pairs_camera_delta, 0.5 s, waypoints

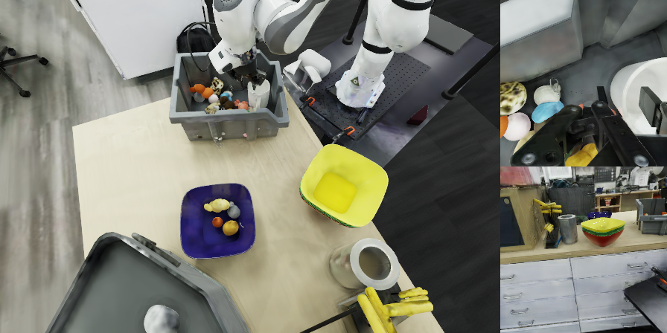R -4 -287 816, 11 20 97, 95 28 -16, 38. Camera 703, 0 -44 -90

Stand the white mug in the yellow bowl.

position x=-1 y=+3 z=+9 rotation rx=-0.8 ry=-1.1 rz=+0.9 grip=+1
